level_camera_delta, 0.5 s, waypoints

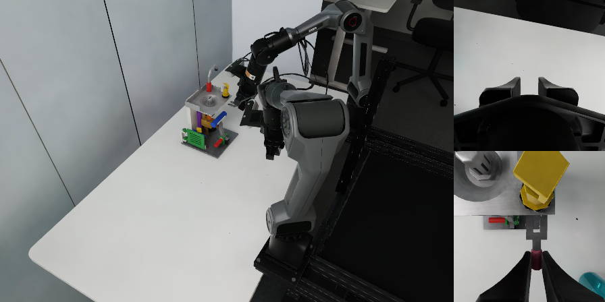R 56 692 965, -22 97 14, 51 -1 86, 12. L 143 661 714, 16 97 20, -28 24 -93, 23. Camera 851, 0 69 73, 100 0 0

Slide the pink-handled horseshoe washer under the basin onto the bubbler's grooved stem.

R496487502500500502488 L500500500500500500499
